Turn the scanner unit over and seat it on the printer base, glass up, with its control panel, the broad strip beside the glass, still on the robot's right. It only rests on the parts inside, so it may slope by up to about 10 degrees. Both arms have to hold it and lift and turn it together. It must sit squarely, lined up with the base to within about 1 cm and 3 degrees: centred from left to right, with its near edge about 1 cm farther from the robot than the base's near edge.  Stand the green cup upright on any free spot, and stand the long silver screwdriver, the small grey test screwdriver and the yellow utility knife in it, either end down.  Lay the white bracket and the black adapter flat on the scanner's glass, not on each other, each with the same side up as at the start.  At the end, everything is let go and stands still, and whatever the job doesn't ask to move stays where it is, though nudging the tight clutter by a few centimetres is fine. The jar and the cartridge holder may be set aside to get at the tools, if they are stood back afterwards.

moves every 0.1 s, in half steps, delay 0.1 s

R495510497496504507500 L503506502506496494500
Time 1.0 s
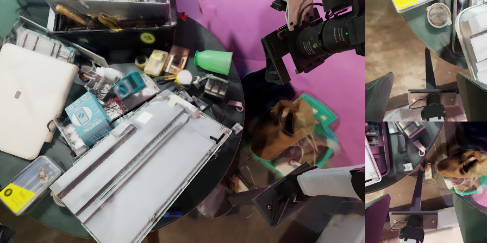C571 R556619323475588541585500553087 L412618233475587542586499551087

R489518496493508517500 L507514504510492487500
R480532491486514531500 L516520509519486479500
R471534483484520544500 L522520510531482472500
R459540471475526559494 L534522513541476461500
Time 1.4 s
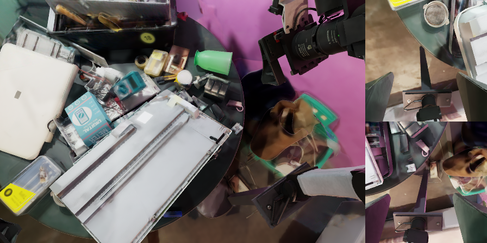C571 R556626324470588536587510548087 L412625234481588544582490556087

R448546467470528571494 L541522517546474453500
R443552462462530580487 L550526522551472444500
R437554456457530586490 L552528526554472439500
R437550454451526587485 L558528524556474433500
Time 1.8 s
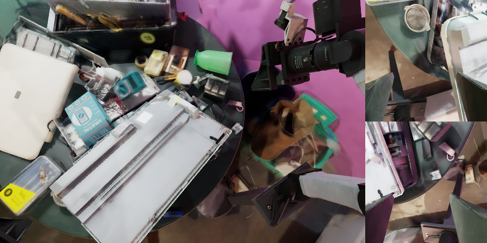C571 R549641321444578530583549526071 L417635236494578562563455563087

R436544451449524591490 L560522524558476429500
R442540450446518591485 L560518521557480427500
R447534444445514590490 L561512519556484424500
R457528442443508585490 L558506516555488426500
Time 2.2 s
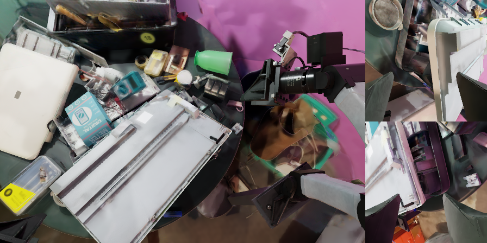C571 R543653317423559524561579505054 L422644238506563578537426557087

R464522442444504581495 L556500512552492426500
R473518443446500573500 L553490505546498434500
R481520442445496565500 L547484502541502438500
R487510446453494553500 L539476500536506451500
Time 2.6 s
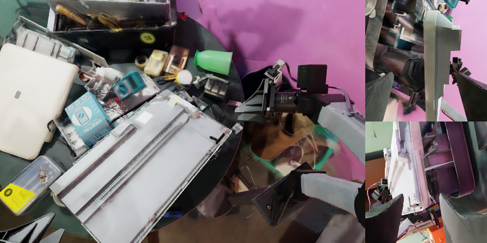C571 R539662310407534517532594485050 L428650240517541590508409540087

R492502454458494545500 L533476499529506459500
R498490468470494531500 L523474497521506473500
R499482481476494521500 L514476496514504480500
R499480490487496514500 L506478497511504490500
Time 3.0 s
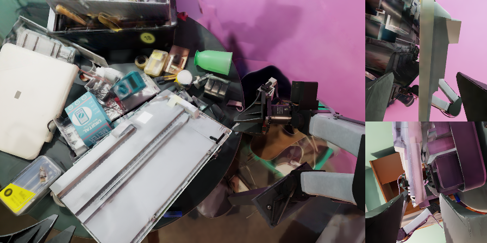C571 R538664305403522512518594470050 L432649240524529593493405532087

R500482496496496511500 L504482498507502495500
R500484496497498510500 L504486498506502497500
R500486496498498508500 L504488498506502497500
R500490496497498505500 L503488499505502499500
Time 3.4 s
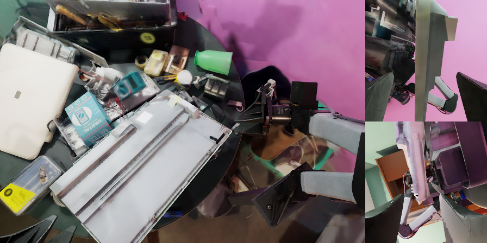C571 R538663305402519510515594468050 L432647240525527593491405530087

R501492498 L501492498
R501496498 L501496498
R501496503
hold
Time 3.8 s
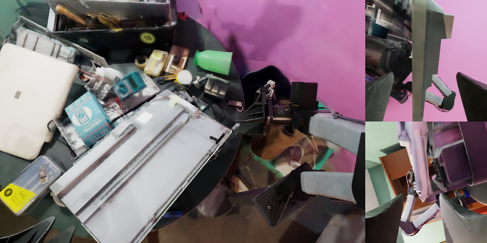C571 R538662304402518509514593467050 L432646240526525593491405528087

hold
hold
hold
hold
hold
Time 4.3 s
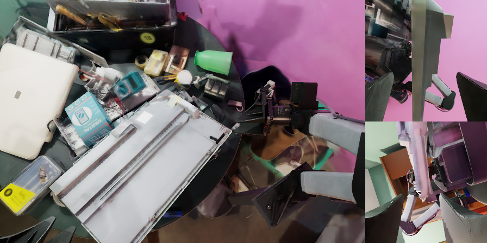C571 R538662304402518509514593467050 L432646240526525593491405528087

R500498504
R500498504
hold
hold
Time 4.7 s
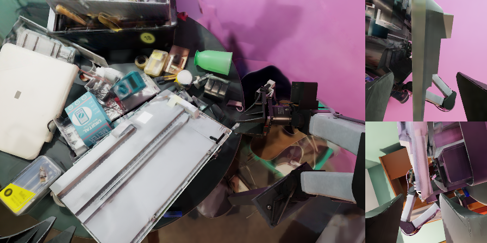C571 R538662304402518509514594467050 L433646240526525593492404528087

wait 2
R483498490502492501500 L509502517500508500500
R466496478502484501500 L519506532500518500500
R451498464496478500500 L529510545499528497500
R447500455488478497500 L530512552497530494500
R448502454483478497500 L526504555498530496500
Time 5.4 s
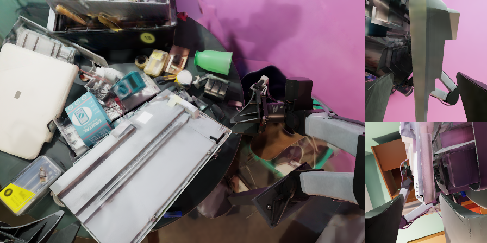C571 R531660301401516498516596478050 L438649246539525588496404529087

R450506455482480494500 L521498554500530500500
R467510465481488496500 L512496539500520500500
R484510477481494496500 L502496524501510503500
R495512481479498497500 L497494512
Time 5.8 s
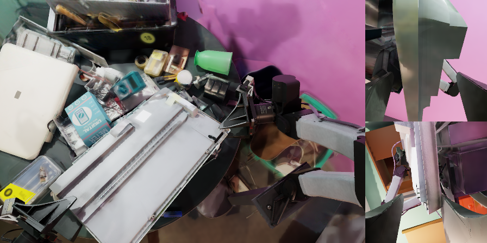C571 R526659299402518493519596480050 L441649250548525584498405530087

R498512480480496498500 L496496511
R498510480482496499500 L497496512
R499508478484496500500 L497496512
R498506480488496500500 L498496508
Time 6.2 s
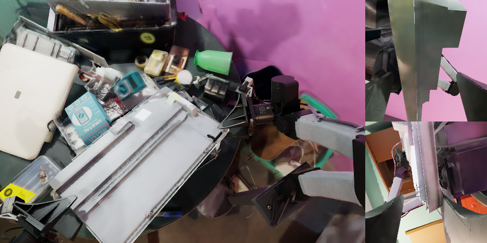C571 R526660298402518492520595475050 L441649251548525584499404530087

R501504487493498500500 L497498505
R501504494 L498500503
R501504498
hold
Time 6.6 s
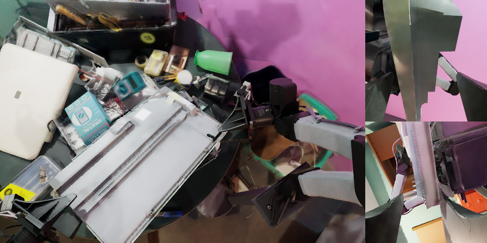C571 R526660296402517490520594471050 L440649251549525584499404530087

hold
hold
L494504506503500499500
L491508511
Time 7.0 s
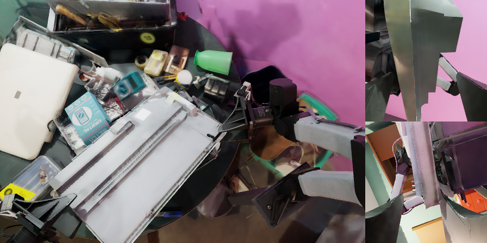C571 R526660296402517490520594471050 L439649252548525584501404528087

L490512513502502497500
L493512512501502494500
R499502502500500500460 L496506507503502495460
R499502502500500500460 L502498501501502494460
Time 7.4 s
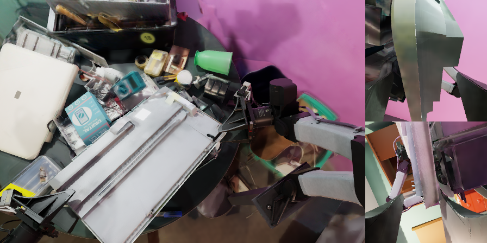C571 R526661296402518490520594472032 L437651255548524585502404527070

R499500502500500500469 L506496497500502493460
R499496502504498500484 L506494497501502494460
R499496502504498500484 L507492495502502497460
R501496503506498501484 L507494495503504499460
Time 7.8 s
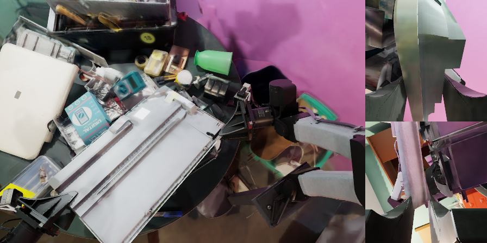C571 R526661296402518490520592468018 L437652255548525584500404528043

R500496504508498502490 L507494495503504499460
R500494504508498502490 L507494495
R499494506508498502490 L506494497
R497494505506500501490 L506494497
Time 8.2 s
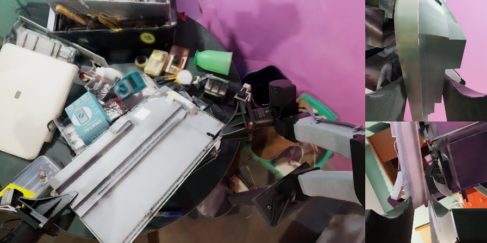C571 R526661296402518490520593469018 L437652255548525584499404528043

R498494503506500501490 L504494498
R498494503506500501490 L504494498
R498496503 L503492499
R498496503 L503492499
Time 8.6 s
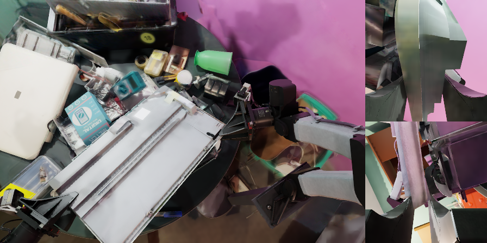C571 R526661296402518490520593470018 L437652254548525584499404529043

R498496503 L503492499
R499496502 L502492501
L502492501
L502492501
L502494501
L502494501
L502494501
L502494501
L502494501
L502494501
L502494501
L502494501
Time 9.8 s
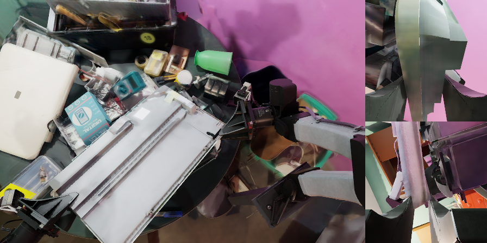C571 R526661296402518490520594471018 L438652254548525584499404529043

L502494501
L502494501
L502496501
L502496501
R501492498499500497490 L502496501504500498490
R503484499500500496490 L502496501505502496490
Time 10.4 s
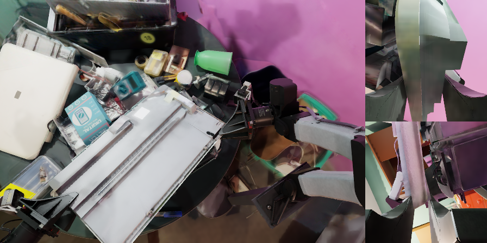C571 R526660296402518491520594471018 L437651255548524584499404528043

R505482491503502495490 L504498498504502493490
R508486486503502495490 L506504494502504492490
R512494479500504496490 L506508494500506493490
R512502475500506496490 L504512493499508495490
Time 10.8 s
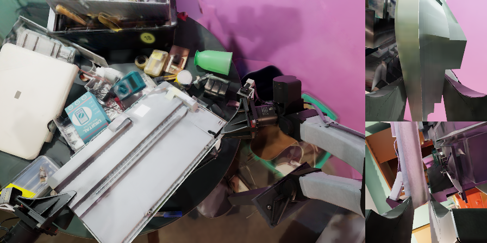C571 R527655295402521493522594474018 L438649255550521584497404526043

R514508469499508497490 L502512497499510497490
R516518461494508499490 L500512500503512502490
R513524461489508498490 L500514500502510504490
R511528465488506500490 L499514502502508504490
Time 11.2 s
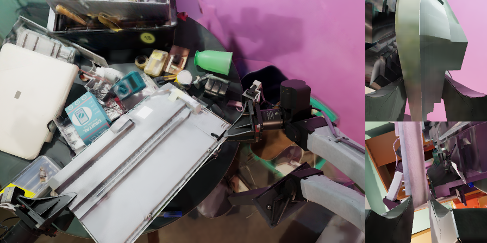C571 R528654292402521498521595475018 L438649254554521581496404527043

R508526475488504500490 L499512502502506504490
R507524481488502497490 L500514500
R505524484488500497490 L500514500
R505524484488500497490 L500514500
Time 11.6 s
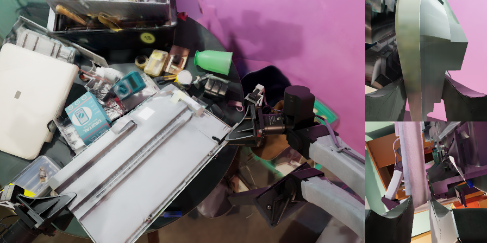C571 R529654291402520500520595476018 L438649254556520580497403526043

R504524486488500497539 L500512500
R504522486485500498539 L500510500
R505516487487500499530 L500506500
R503508490486498501500 L494502499
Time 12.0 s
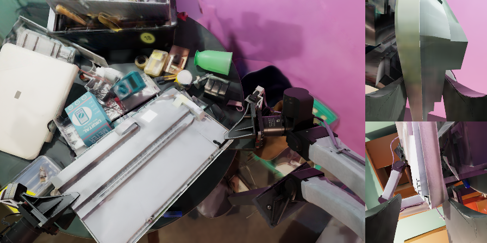C571 R529656290402521500520595477056 L439651254557521579500403526042

R504510493484500500500 L494500499
R504510493487500499500 L494500499
R503512495487502499500 L494498499
R502510501490504497500 L496498500
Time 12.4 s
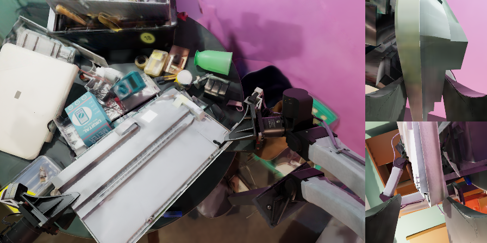C571 R529657288402520497520594474056 L439651254557521579500403526042

R501506503494504499500 L496498500
R501502505 L497498498
R500502504
R500502504
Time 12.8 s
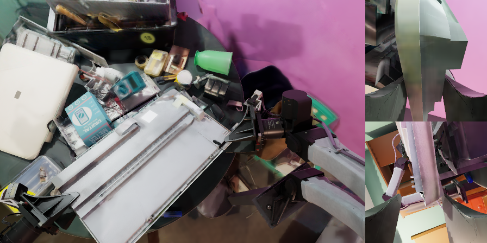C571 R529657288402520497520594471056 L439651254557521579499404526042

hold
hold
R497506505
R496510507
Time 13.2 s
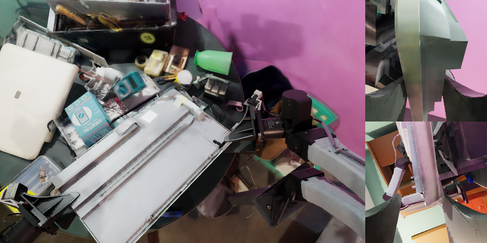C571 R529657289402520498520594472056 L439651254557521579499404526042

R493512512
R491512516499500497500
R488510521501498498500
R485504521
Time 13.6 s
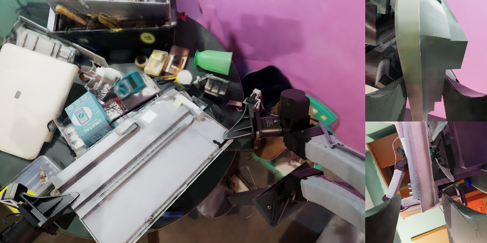C571 R528660291402520498520593471056 L439651254557521580499403526042

R483498525506496501500
R481492528508496502500
R484488523506498501500
R488488516
